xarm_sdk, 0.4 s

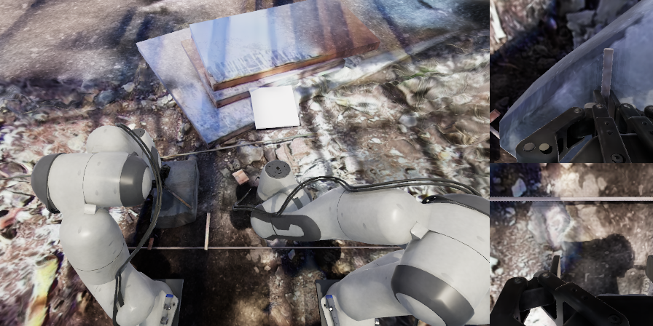R 268 -54 215, 1 9 -100, -1 100 9, 88. L 461 386 133, -1 0 -100, 79 -61 -1, 9. Camera -151 -15 1181, 57 3 -82, 1 -100 -2
right.set_servo_cartesian([267.9, -54.4, 214.7, 174.8, 0.8, -179.3])
right.set_gripper_position(850)
left.set_servo_cartesian([461.3, 385.9, 132.9, -179.7, 0.4, 52.1])
left.set_gripper_position(92)

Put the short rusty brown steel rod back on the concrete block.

right.set_servo_cartesian([267.9, -54.4, 214.6, 174.8, 0.8, -179.4])
left.set_servo_cartesian([461.0, 385.6, 143.6, -179.7, 0.7, 52.2])
left.set_gripper_position(248)
